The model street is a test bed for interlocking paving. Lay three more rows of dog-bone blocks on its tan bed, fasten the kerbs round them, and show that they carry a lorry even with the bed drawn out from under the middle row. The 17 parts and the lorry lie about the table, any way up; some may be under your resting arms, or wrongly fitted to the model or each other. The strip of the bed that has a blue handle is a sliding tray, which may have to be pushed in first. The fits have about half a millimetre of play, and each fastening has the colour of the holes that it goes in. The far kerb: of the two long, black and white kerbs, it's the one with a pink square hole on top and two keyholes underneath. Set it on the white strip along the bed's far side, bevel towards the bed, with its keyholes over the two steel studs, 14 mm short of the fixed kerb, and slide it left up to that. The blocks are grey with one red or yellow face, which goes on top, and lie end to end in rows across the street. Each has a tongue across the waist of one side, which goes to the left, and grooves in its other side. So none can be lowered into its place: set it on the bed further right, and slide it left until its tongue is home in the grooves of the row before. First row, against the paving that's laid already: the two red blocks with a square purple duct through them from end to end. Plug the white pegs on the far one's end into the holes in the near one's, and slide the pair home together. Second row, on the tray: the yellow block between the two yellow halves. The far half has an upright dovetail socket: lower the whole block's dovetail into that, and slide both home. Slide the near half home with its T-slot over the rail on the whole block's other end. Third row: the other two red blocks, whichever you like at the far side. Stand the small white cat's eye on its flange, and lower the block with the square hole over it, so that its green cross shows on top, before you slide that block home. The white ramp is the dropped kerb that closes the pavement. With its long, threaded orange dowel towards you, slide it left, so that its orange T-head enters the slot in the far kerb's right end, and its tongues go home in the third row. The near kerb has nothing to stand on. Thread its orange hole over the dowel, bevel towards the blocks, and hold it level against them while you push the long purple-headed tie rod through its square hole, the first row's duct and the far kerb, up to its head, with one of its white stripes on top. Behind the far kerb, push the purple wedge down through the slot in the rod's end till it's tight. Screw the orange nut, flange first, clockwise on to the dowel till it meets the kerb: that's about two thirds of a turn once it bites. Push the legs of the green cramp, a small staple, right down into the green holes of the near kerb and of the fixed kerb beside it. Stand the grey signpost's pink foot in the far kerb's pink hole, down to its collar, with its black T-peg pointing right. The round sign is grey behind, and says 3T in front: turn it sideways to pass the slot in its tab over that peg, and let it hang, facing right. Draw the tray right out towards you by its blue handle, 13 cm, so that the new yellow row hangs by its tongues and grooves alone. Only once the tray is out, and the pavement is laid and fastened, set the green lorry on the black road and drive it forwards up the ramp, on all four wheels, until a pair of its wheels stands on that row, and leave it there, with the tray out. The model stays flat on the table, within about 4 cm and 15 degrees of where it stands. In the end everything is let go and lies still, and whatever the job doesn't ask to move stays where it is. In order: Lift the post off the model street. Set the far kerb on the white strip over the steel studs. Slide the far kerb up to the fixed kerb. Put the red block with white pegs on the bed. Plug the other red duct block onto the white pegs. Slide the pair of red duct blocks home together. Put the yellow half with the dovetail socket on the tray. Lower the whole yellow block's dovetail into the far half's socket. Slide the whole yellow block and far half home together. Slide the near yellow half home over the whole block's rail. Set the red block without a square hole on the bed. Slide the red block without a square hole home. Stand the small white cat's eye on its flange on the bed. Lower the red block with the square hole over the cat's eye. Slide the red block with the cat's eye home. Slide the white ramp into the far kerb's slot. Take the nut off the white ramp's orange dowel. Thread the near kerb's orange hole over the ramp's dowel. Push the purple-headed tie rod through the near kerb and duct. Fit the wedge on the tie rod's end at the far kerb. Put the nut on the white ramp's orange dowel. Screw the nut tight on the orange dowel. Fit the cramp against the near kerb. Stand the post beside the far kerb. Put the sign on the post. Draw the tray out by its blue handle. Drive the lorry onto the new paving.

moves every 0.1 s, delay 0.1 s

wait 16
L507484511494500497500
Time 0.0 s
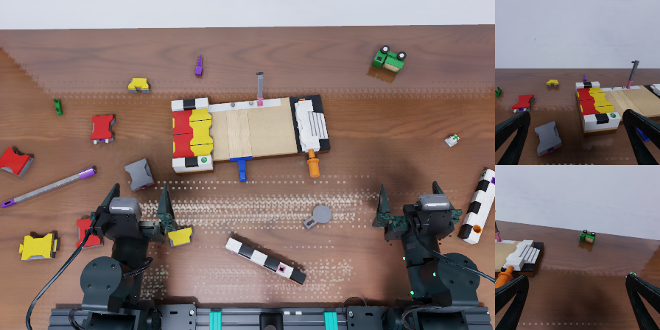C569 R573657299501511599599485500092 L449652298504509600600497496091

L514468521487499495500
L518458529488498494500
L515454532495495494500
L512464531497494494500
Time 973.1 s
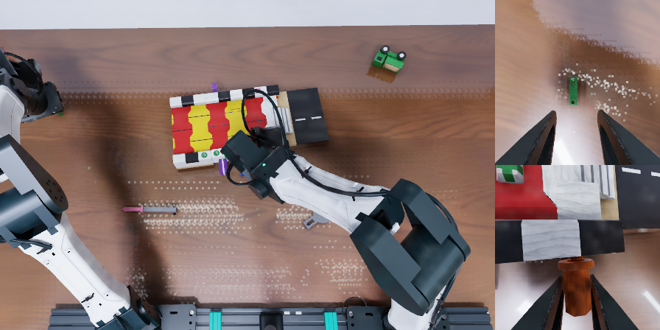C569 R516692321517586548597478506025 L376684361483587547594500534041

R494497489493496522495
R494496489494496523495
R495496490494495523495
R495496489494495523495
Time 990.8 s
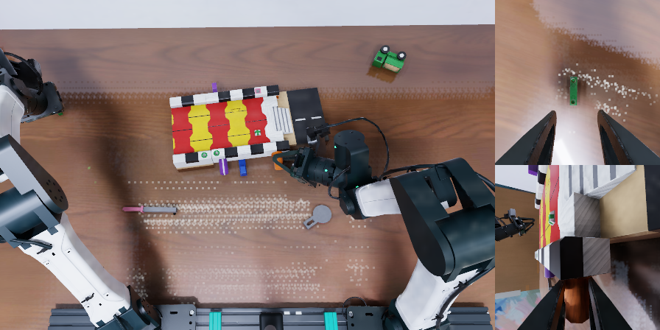C569 R512689324417539539544590504020 L376684361483587547594500534041

R498500485497494503500
R498500485497494503500
R499500485497494503500
R499500485497494503500
R498500486497495503500
R498500486497495503500
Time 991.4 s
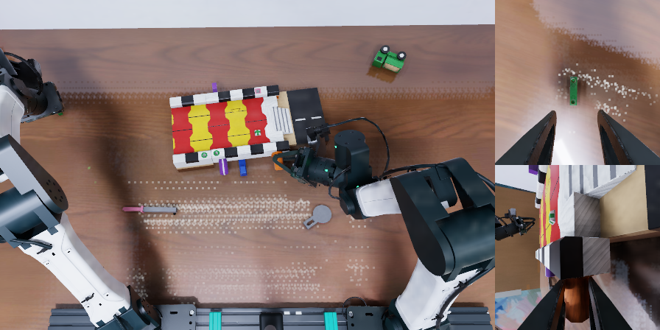C569 R512689324416539539543590504020 L376684361483587547594500534041

R498500486498495503500
R499500487498495503500
R498500486498495502500
R498500486497495502500
R498500487498495502500
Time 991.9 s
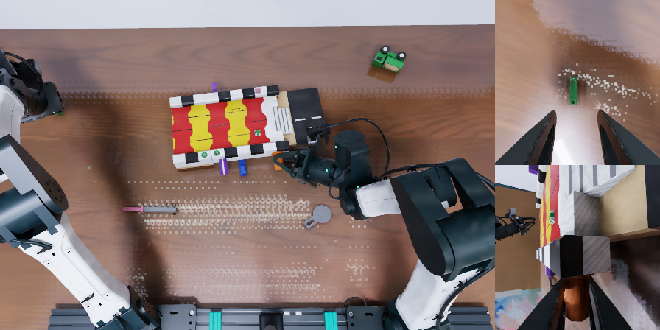C569 R512689323416538538543590504020 L376684361483587547594500534041

R499499489498496502500
R500499489498496502500
R499499489499496502500
R499499489499496502500
R499499489499496502500
R499500489499496502500
R499500489499496502500
R499500489499496502500
R499500490499496502500
R499499490499496502500
R499499492499497502500
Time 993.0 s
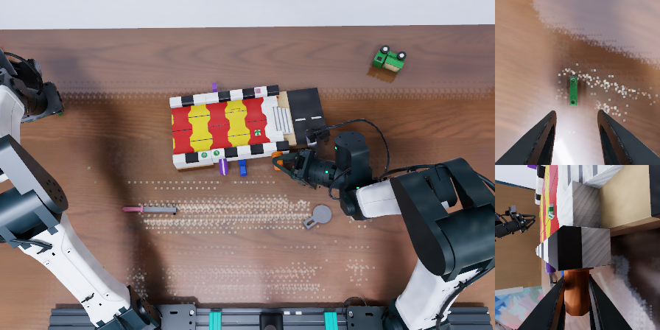C569 R512690322415538536542591504020 L376684361483587547594500534041

R500499493499497501500
R500499493499497501500
R500499494
R500499494
R500499494
R500499494
R500499494
R499499494
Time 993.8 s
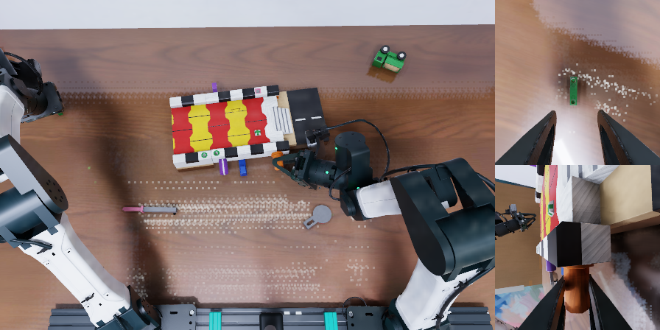C569 R512690322415538535542591503020 L376684361483587547594500534041

R499499495
R499499496
R500499497
R500499497
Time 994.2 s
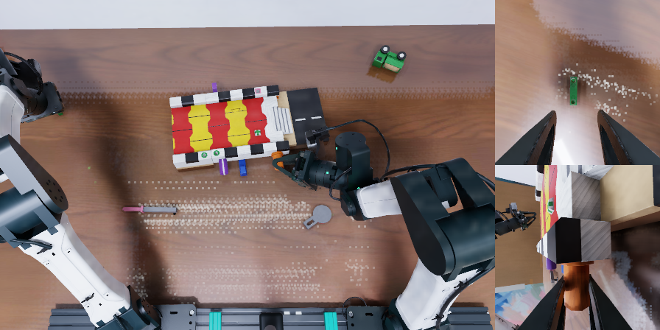C569 R512690321414538534541591503020 L376684361483587547594500534041

R500499497
R500499498
hold
hold
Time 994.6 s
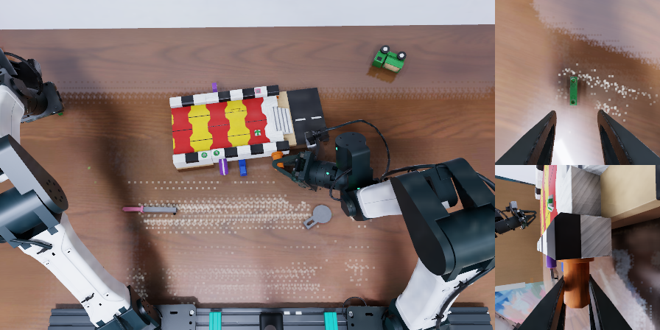C569 R512690321414538534541591503020 L376684361483587547594500534041

R500499500501500500526
R500499500501501500526
R500498503501501500513
R500497505
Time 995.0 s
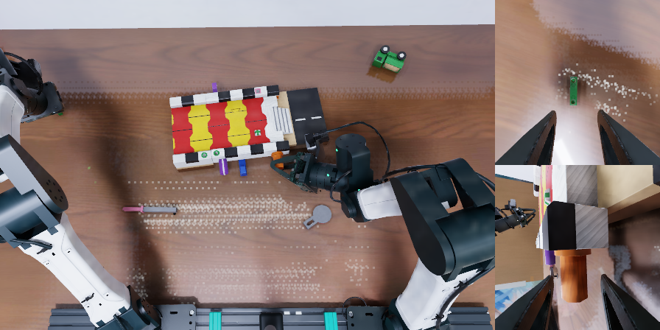C569 R512690319413538532541591503045 L376684361483587547594500534041

R499497506503501492500
R498498506504500485500
R498491514510501480500
R497491518514501477500
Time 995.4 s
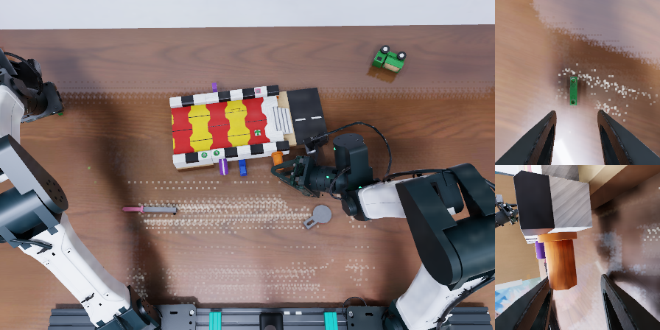C569 R512692316416547527548588497045 L376684361483587547594500534041

R499491521516501475500
R501491522516502474500
R502491523516502473500
R503490524516503473500
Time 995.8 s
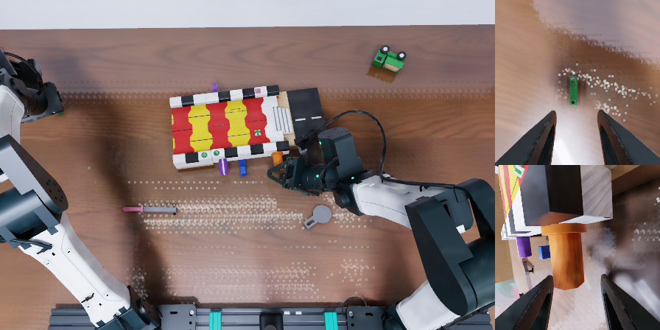C569 R511693315428564526567574502045 L376684361483587547594500534041

R504490525516503473500
R505489525516504473500
R506489525516504473500
R506488525516504473500
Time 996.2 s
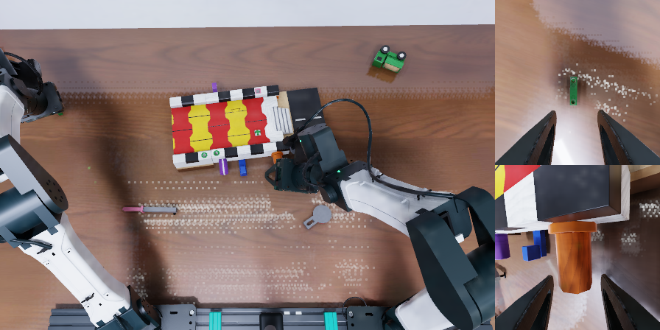C569 R512694315446579527583555508045 L376684361483587547594500534041

R507487524515504473500
R505486524515503473500
R503486525514503481500
R502488524512503488500
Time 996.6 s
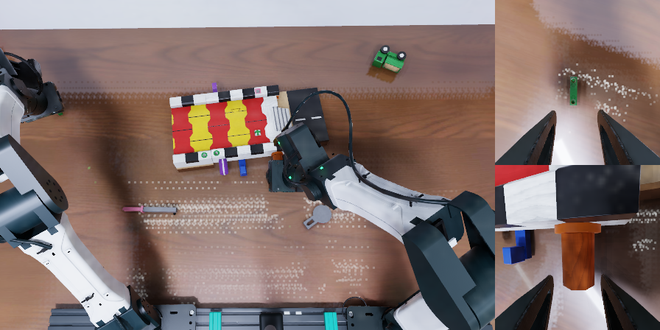C569 R513694316466589532594531512045 L376684361483587547594500534041

R504493519509504493500
R501494516507503495500
R499494514506503496500
R498494514506502497500
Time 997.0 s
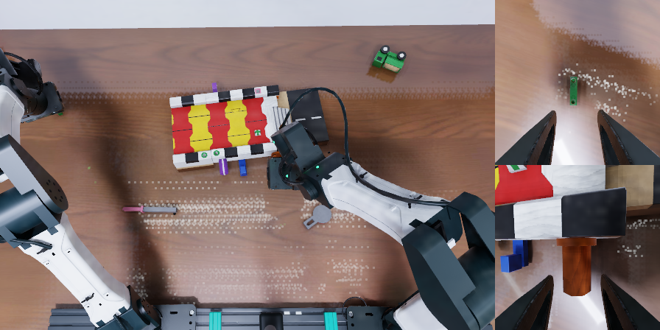C569 R514693318472589536596526512045 L376684361483587547594500534041

R498494513505502497500
R498494513505502497500
R497494513505502497500
R497494513505502497500
R497494513505502497500
R497493514505502497500
R497493514506502498500
R498494511505502498500
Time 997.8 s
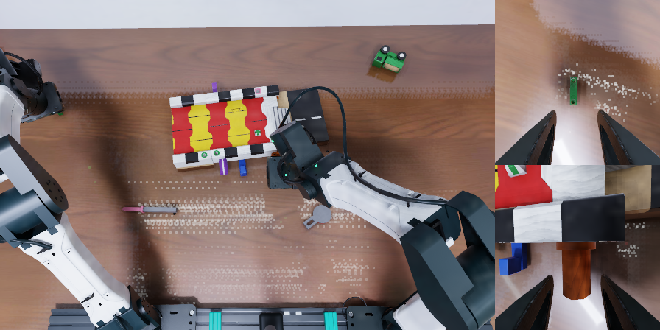C569 R514693319473589537596524511045 L376684361483587547594500534041

R499495509504502498500
R498495509504501499500
R498495509504501499500
R498495509504501499500
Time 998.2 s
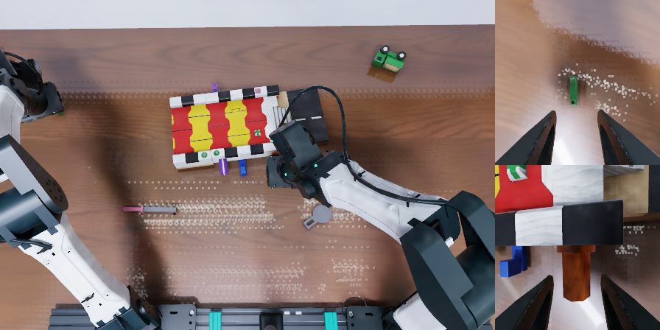C569 R514693319474589537596524511045 L376684361483587547594500534041

R498495509504501499500
R498495509504501499500
R498495509504501499500
R498495508503501499500
R498497506
R499499503
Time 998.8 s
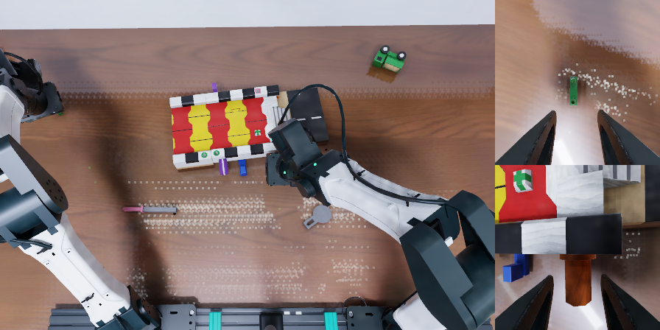C569 R514692321475588540597523511045 L376684361483587547594500534041

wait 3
R501500502
R502499504501502500500
R503499503501502500495
R503499503500502500495
R502500502500501500495
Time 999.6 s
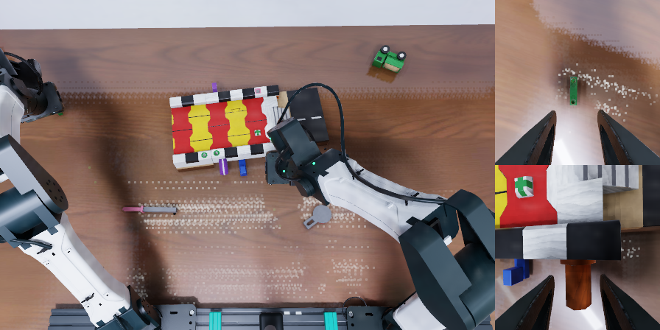C569 R514692321475588540597522511043 L376684361483587547594500534041

R502500502500501500495
R502500502500501500495
R502500501500501500495
R502500502500501500495
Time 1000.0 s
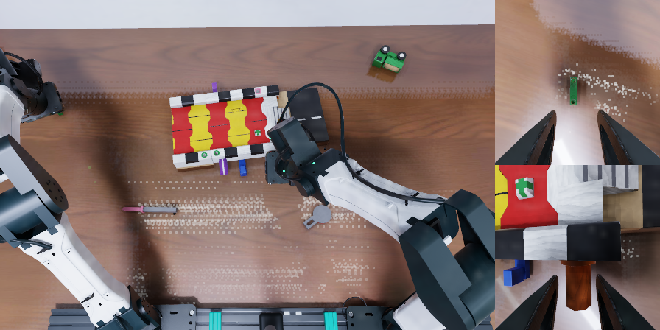C569 R514691321475588541597522511036 L376684361483587547594500534041

R502500501500501500495
R502500501500501500495
R502500501500501500495
R502500501500501500495
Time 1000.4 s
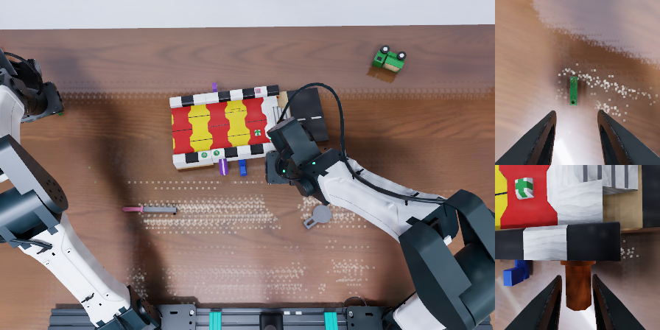C569 R514691322476588541597522511029 L376684361483587547594500534041

R502500501500501500495
R502500501500501500495
R502500501500501500495
R501500501500501500495
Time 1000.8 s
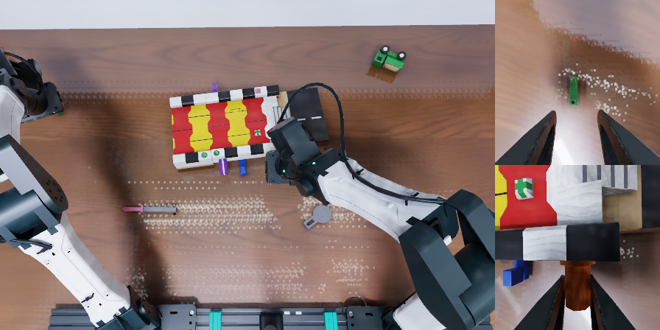C569 R514691322476588541597522511022 L376684361483587547594500534041

R501500501500501500495
R501500501500501500495
R501500501500501501495
R500499500499501507509
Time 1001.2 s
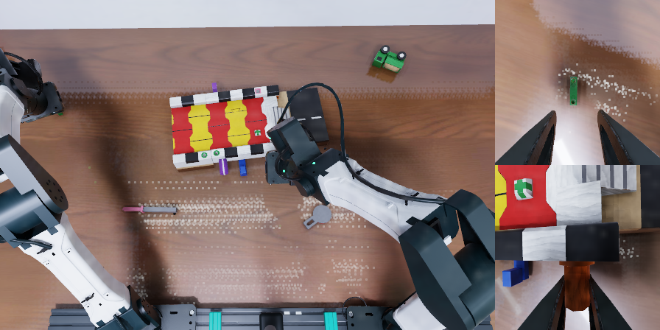C569 R514691322476588541597521511020 L376684361483587547594500534041

R499499499498500514500
R498499497497500520500
R497499495496500523500
R498499492494499523500
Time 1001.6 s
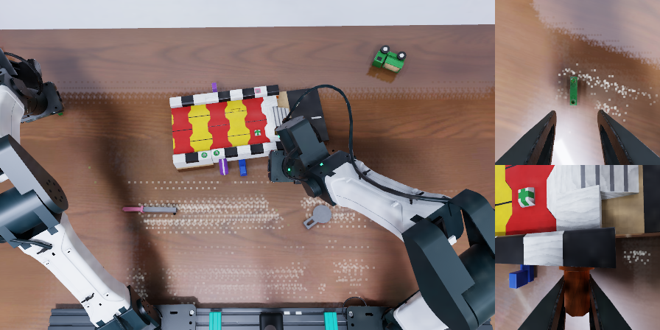C569 R514691323466584541594533511020 L376684361483587547594500534041

R498498490494499523500
R498498489494499524500
R498498489493500524500
R498497489492500524500
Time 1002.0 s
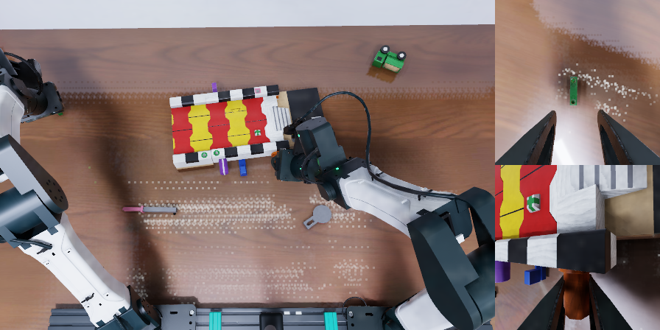C569 R513691323448575540585552512021 L376684361483587547594500534041

R499498489492499524500
R498498488491498525500
R498498488491498525500
R498498488491498525509
